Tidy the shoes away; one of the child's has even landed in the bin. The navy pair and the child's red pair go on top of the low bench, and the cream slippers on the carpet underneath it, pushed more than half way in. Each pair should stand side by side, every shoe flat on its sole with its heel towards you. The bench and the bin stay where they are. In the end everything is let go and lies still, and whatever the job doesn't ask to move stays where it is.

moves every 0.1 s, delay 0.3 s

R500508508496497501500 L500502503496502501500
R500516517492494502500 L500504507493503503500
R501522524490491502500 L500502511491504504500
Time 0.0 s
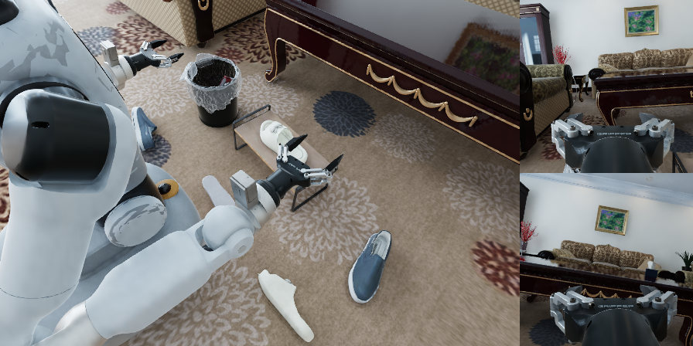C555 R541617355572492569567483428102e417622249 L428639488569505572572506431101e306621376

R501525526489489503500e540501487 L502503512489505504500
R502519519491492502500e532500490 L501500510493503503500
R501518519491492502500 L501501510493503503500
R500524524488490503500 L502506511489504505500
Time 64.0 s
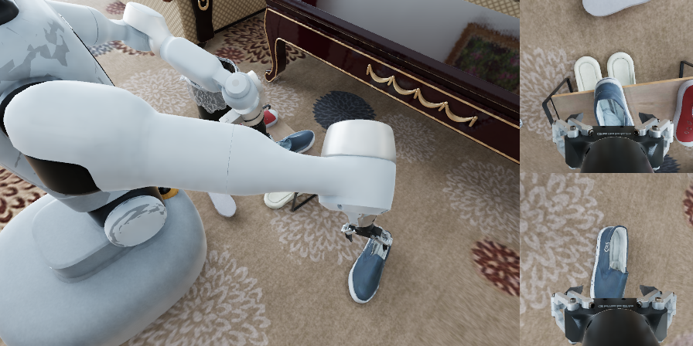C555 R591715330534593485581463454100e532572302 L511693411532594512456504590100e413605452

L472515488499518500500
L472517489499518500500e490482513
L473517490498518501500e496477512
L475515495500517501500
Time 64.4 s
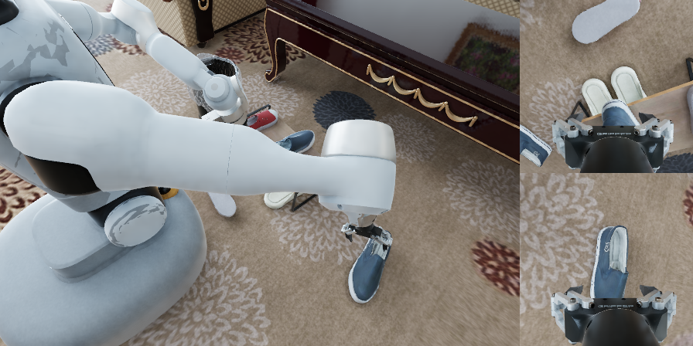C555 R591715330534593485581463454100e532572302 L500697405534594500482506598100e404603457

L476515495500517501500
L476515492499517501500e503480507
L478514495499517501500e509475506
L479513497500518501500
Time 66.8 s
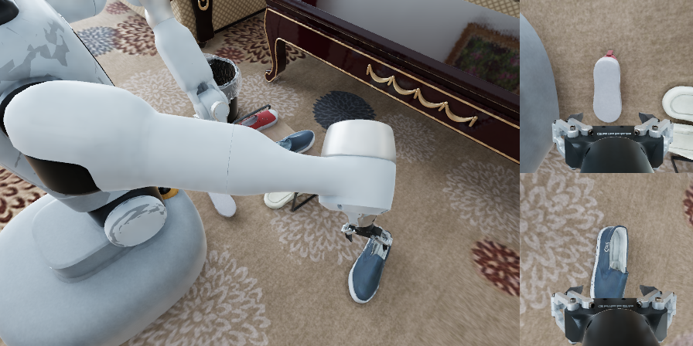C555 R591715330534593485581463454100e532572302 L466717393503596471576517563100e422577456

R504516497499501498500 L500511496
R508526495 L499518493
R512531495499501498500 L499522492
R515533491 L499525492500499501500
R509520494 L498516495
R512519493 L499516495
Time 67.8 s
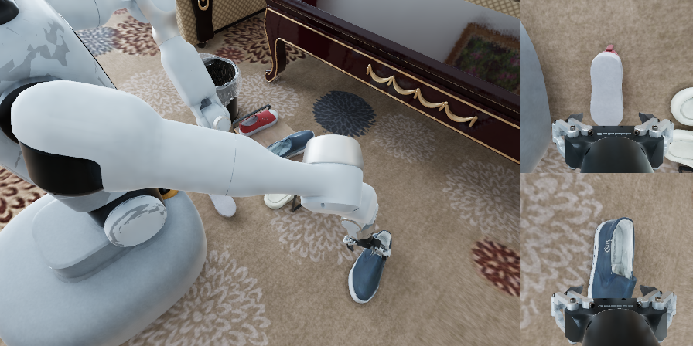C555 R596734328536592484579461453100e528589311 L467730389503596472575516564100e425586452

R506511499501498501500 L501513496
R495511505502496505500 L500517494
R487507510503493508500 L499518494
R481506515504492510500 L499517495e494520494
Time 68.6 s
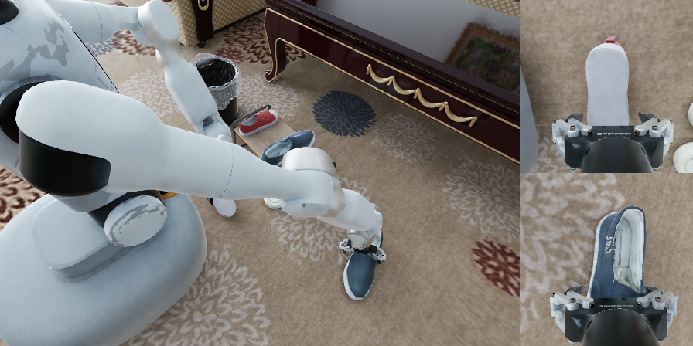C555 R594746330525596492588473460101e522603317 L467743384503596472576516563100e425600446

R491502507502496504500 L500503498
R493502506502497504500 L500502499e494507501
R494502504501498504500 L500502499e492507502
R493502504501497503500 L499502499
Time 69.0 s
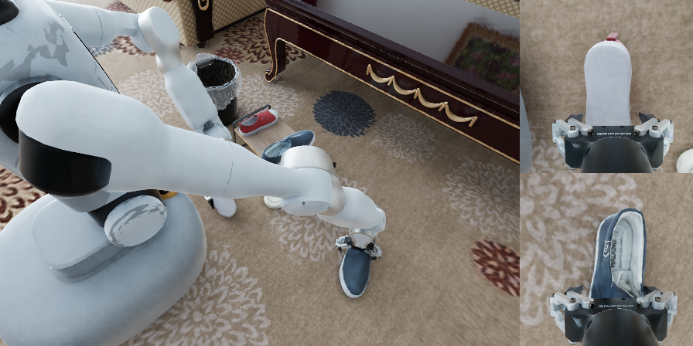C555 R590746334518598496592482465101e522604318 L467746384503596472575517564100e424603445

R493502505501497503500 L499502499
R493502503501498503500 L499502500
R497501502
hold
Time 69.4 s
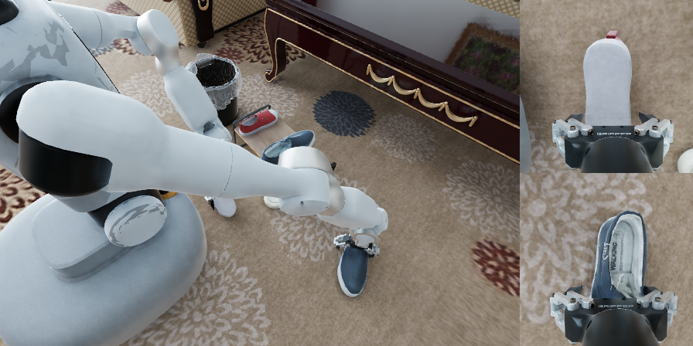C555 R588747335513599499594487468101e521605318 L468747383503596471575517564100e422605445

hold
hold
hold
hold
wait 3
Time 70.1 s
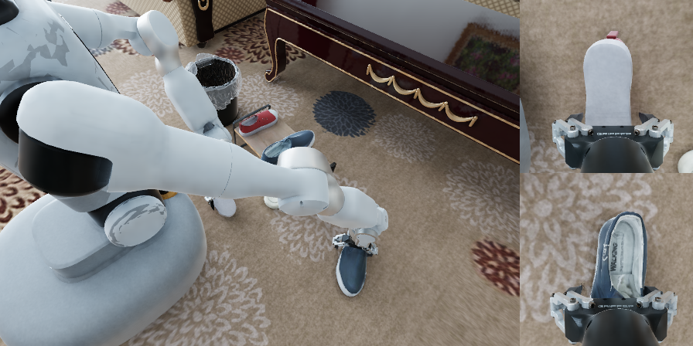C555 R587747336512599500595489470101e521605318 L467747383503596472575517564100e422606445

R501500500500500500460 L500500500500500500460
R500500500500500500460 L500500500500500500460
R500500500500500500460 L500500500500500500460
R499501499500500500460 L501500501500500499460
R499501499500500500460 L501500501500500499460
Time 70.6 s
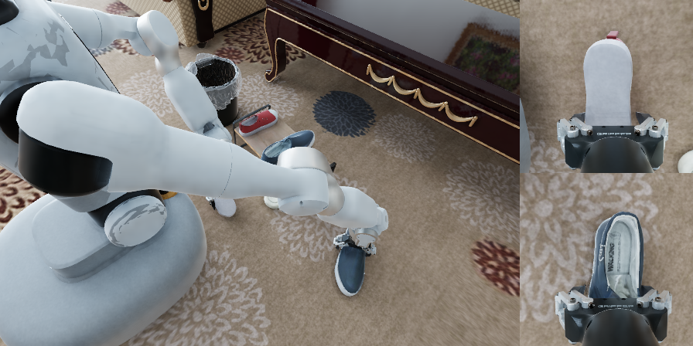C555 R587747336512599500595489470088e521605318 L467747383503596471575517564083e422606445

R499501499500500500460 L501500501500500500460
R499491500 L501491501500499500490
R499482500500499500490 L501482501499499500490
R501467504500493500490 L501472499493496499490
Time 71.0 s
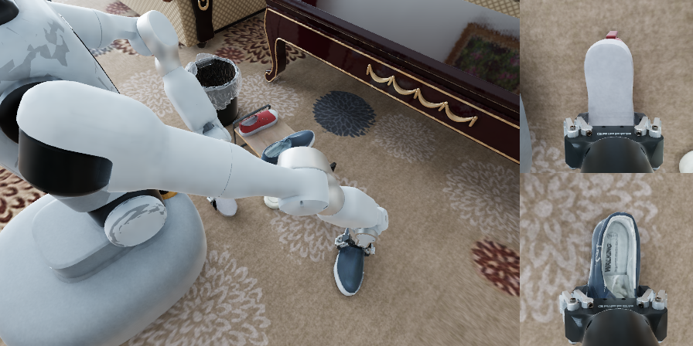C555 R587747336512599500595489470084e521604318 L467747383503596471575517564076e422605445

R502457508500488500490 L502469498489494499490
R497454515500484501490 L504471502486491499490
R493454519500482501490 L507472501484490499490
R494466515501487501490e508466490 L504482503489493500490
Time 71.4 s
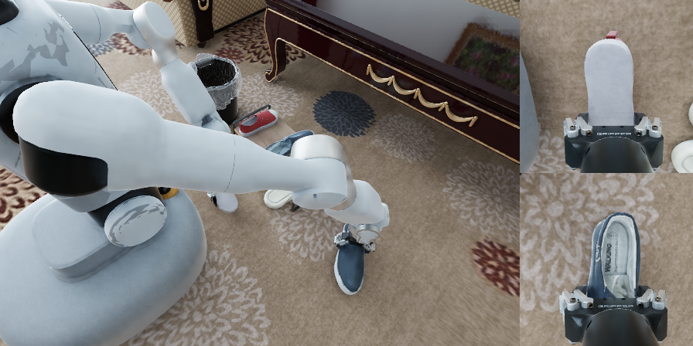C555 R585739337511599499597489477084e526593316 L468740384505594467573519566077e419602450

R498480508501494500490e504482490 L503490501495497500490
R499490503501498500490 L502494497497498499490
R502490505500497500490 L501495498497498499490e493502503
R505490504500497499490 L500495498497499500490
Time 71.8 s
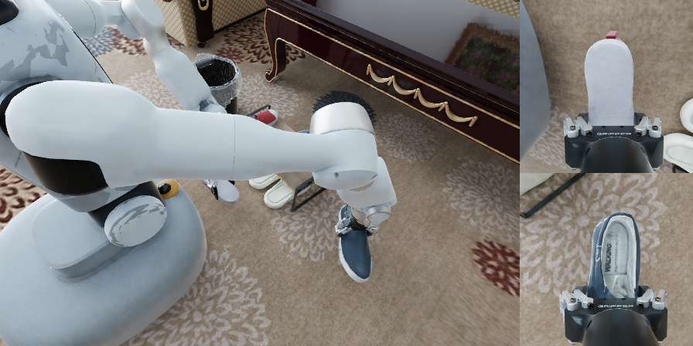C555 R582724343509600501600491498084e531576314 L470732385510587453566530569077e411599456

R505490504501497499490 L500495497497499500490
R503491504 L501496498
R504492502500499499490 L500497499498499500490
R505494500 L500497497
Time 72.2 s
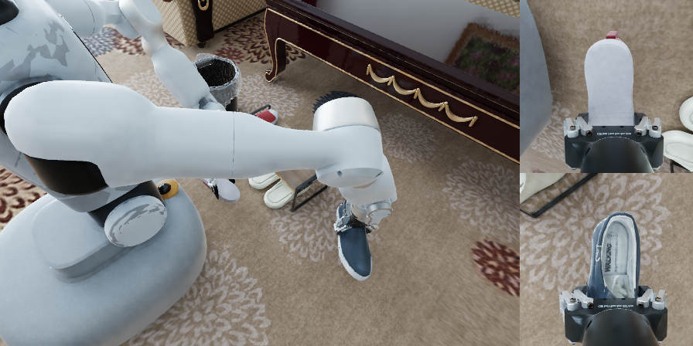C555 R581722344508600502600491502084e532573314 L470730385512586450565531569077e409599457

R505496500 L499498498
R506497500 L499498498
R506497500 L499498497
R506497500 L500499497
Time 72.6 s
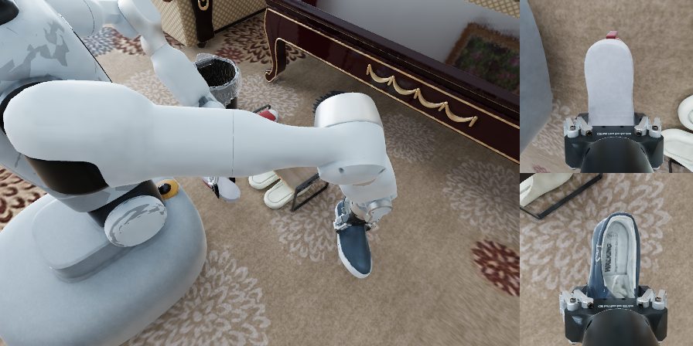C555 R580720345508600502600492504084e532572314 L471729385513585449564532570077e409599457

R506497500 L500499498
R506497500
R504498500
R502499499
hold
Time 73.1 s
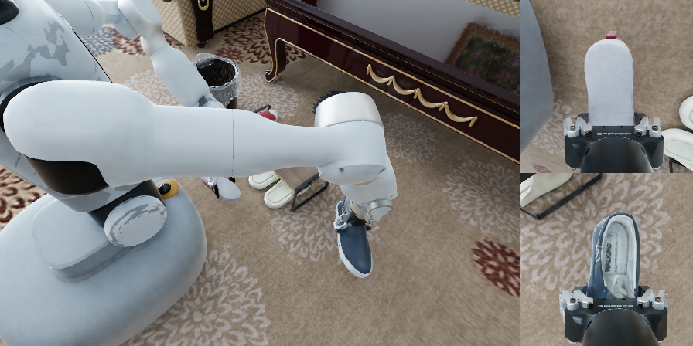C555 R581720345509600502600491504084e532572314 L471729385513585449564532570077e408599457

hold
hold
hold
R496490507501494500490 L503495501496498500490
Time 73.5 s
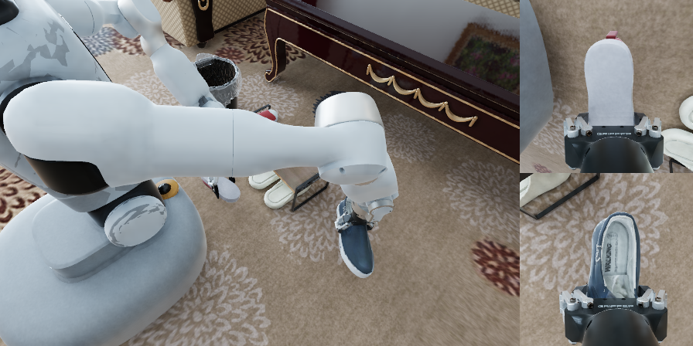C555 R582720345509600502599491504084e532571313 L471729385513585449564532570077e408599457

R491481514501489500490 L505490503493496500490
R487475521501487500490 L508488510492494499490
R484474523501486501490 L509486510491493499490
R484477520501487501490 L507489508492494499490
R484477521501486501490 L508488508491494499490
R482477522501484501490e499479498 L508485508490493499490
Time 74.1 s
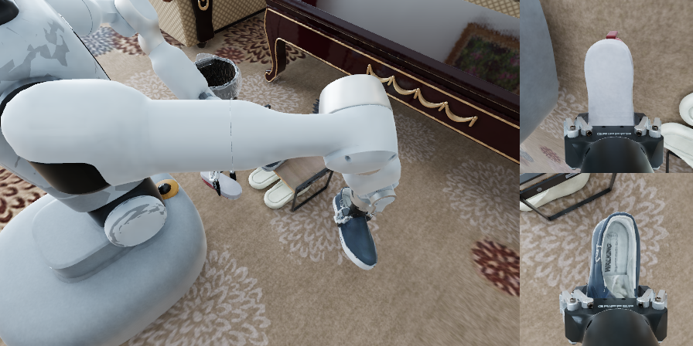C555 R579712350510599504598490519084e532564313 L473724385517579440561540569077e405599459

R485482519501487500490e499485498 L507489509493494499490
R484483521502487501490 L507488508492493499490
R482483522501482501490 L509483507488492498490
R482483526500480500490 L510481511487491498490
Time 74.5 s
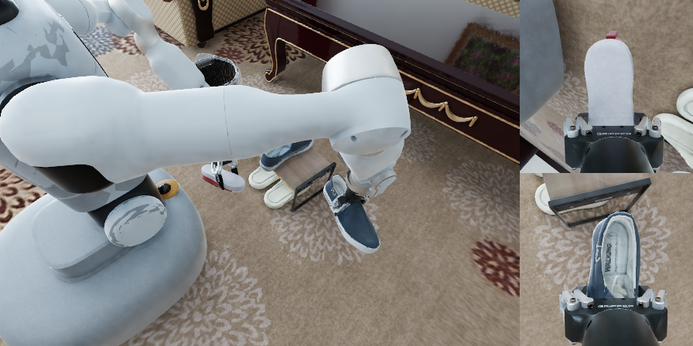C555 R574702358508599507592490538084e532555314 L476718388523570432555548568077e400599460

R482486525500480500490 L510482512488491499490
R481491522500480500490 L510481510488491499490
R482493521500480500490e498494508 L510481510487491498490
R482494522500480500490e498497509 L510481510487491498490
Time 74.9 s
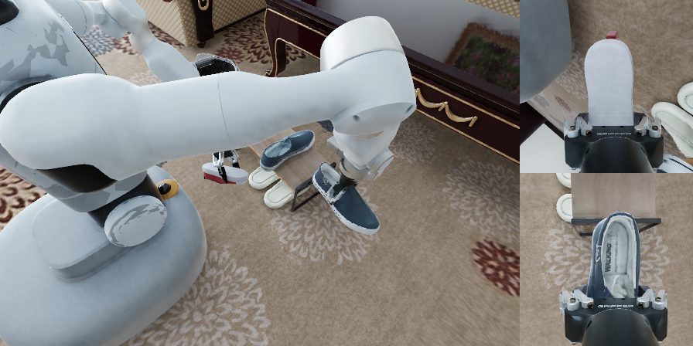C555 R568696367506599510579489560084e531549317 L479710390533556424549558565077e395601461

R483494524501481500490 L510482510487491499490
R483495524500480500490 L510481510487491499490
R483496523500480500490 L510482510488491498490
R485498521500480500490 L510482511488491498490
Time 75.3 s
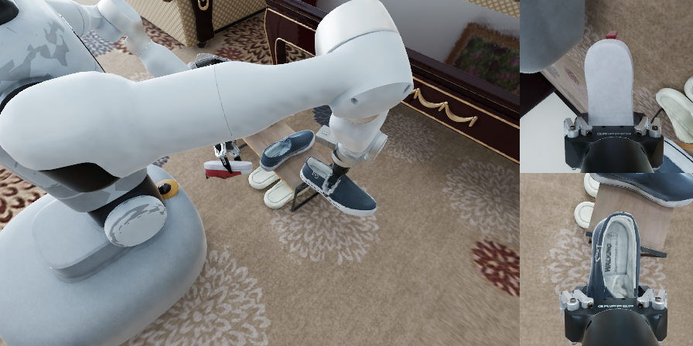C555 R562693375504599511559488580084e530546321 L483701392544540419543569558077e390604461

R487499520500480500490 L510481510487491499490
R487500521500480499490 L511481510487491499490
R486502521500481499490e497504512 L510482510487492499490
R485504519500481500490e498507511 L510483510487492499490e490514493
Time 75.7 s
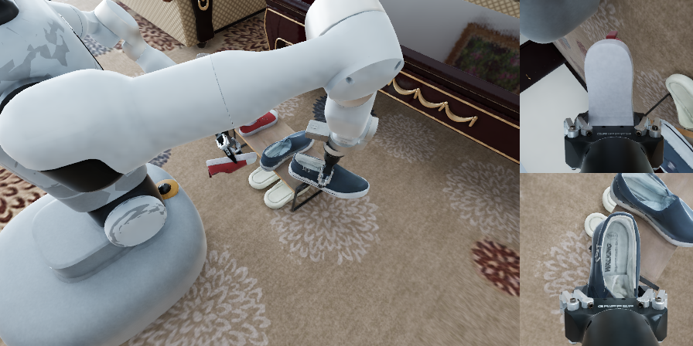C555 R555691383501599512533488594084e528545328 L488692395555523420539578549077e386608460

R485504520500480500490 L511484510488492499490e490514492
R485505521501480500490 L509487507490493499490
R486506520501481500490 L506491506493495499490
R487509517500481500490 L502497503497498500490
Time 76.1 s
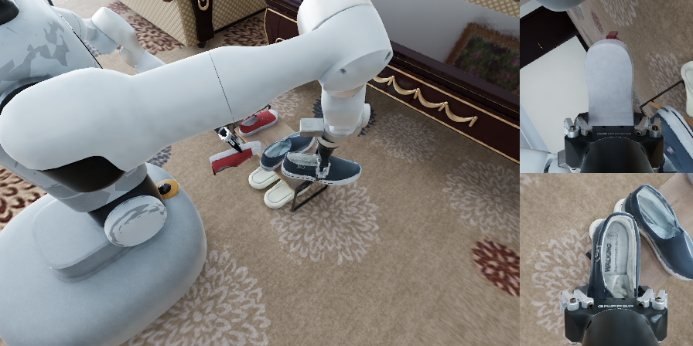C555 R550692391499599512504488599084e527546334 L492684399564507424535586537077e383612457

R487510518499480501490
R489512517499481501490e499521509
R491514516499481501490e500525506
R491515514500484503490
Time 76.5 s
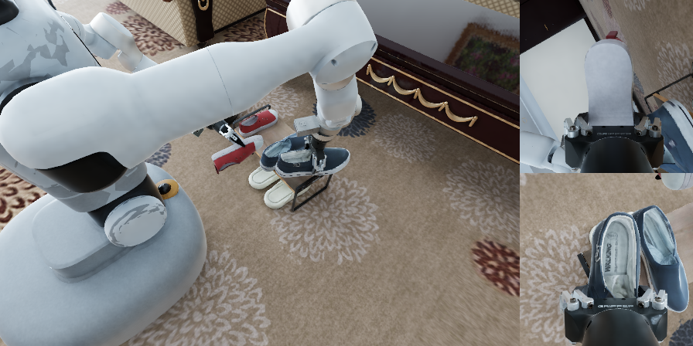C555 R545694399495599512475487596084e525549341 L494681401569500427534588532077e382615456

R493516514500486502490
R496517509500492501490
R497517505500497501490e500522501
R498512501e502518496
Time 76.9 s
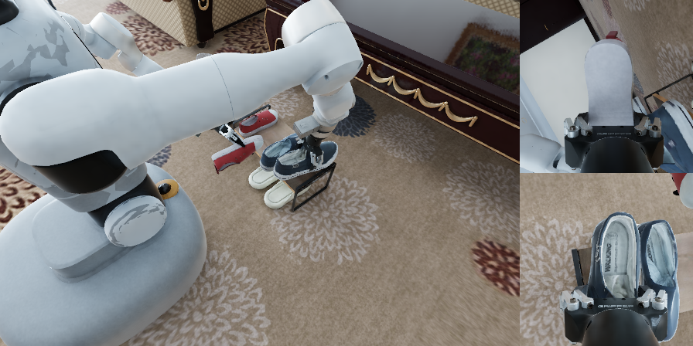C555 R541699404490599509451488586084e524558345 L494681401569500427534589532077e382615456

R497510501
R498509501
R498510501
R497509502
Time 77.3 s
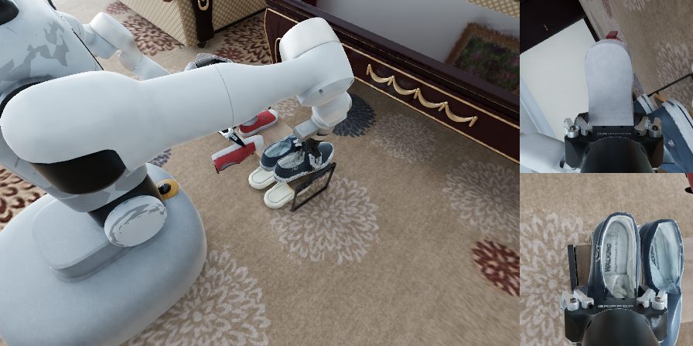C555 R541704405489599508447487584084e523564346 L494681401569500427534588532077e382615456

R497508502e501512496
R497507501e502511495
R497505501
R498505500
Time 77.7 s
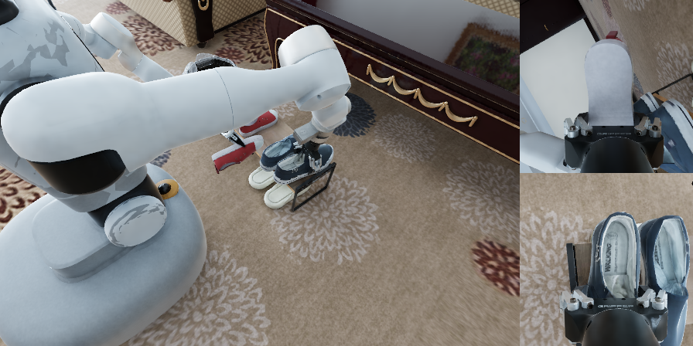C555 R541707405490599508447488584084e523567346 L494681401569500427534588532077e382615456

R498503500
R497502500
R497501501
R497501501
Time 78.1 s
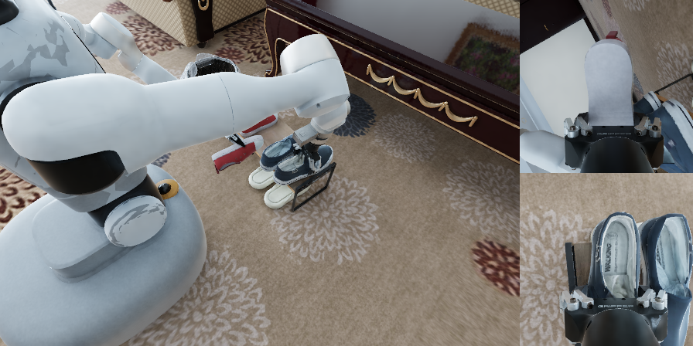C555 R541709406489599508447487584084e523570345 L494681401569500427534588532077e382615456

R497501501
R497501500
R498501500
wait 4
R499500500500499500514
R500500500500499500513
R500500500500500500511
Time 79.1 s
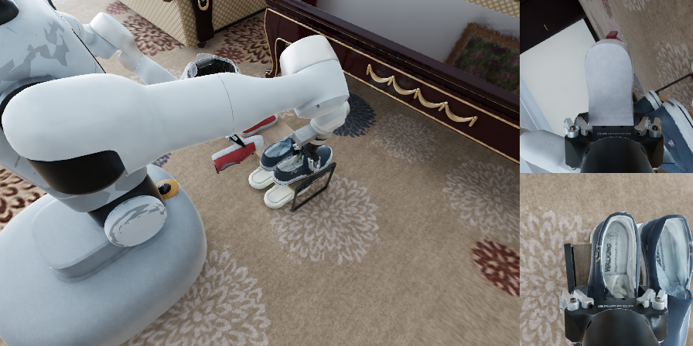C555 R540709406489599508447487584084e523570345 L494681401569500427534588532077e382615456

hold
hold
hold
hold
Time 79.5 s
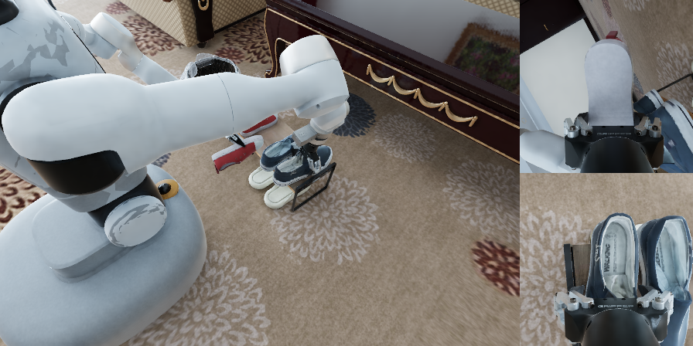C555 R540709406489599508447487584095e523570345 L494681401569500427534588532077e382615456

R501489499
R503478498
R504468497
R502464495502500500500
R500474496e508481480
R495479494508501501505e511483467
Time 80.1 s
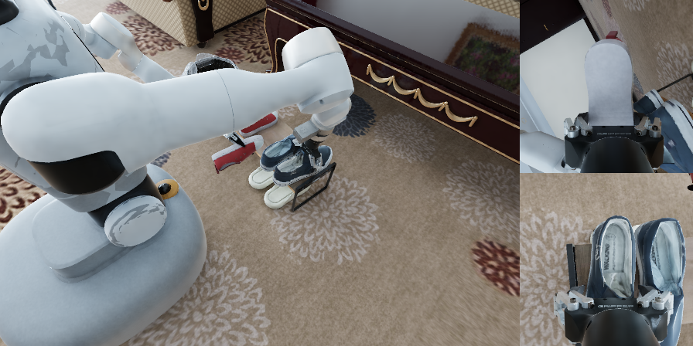C555 R541704405489599508447487584095e525565343 L494681401569500427534588532077e382615456

R486479493514501503505
R479479486516501505500
R472483485518500506500
R468486484518499508500 L500499500
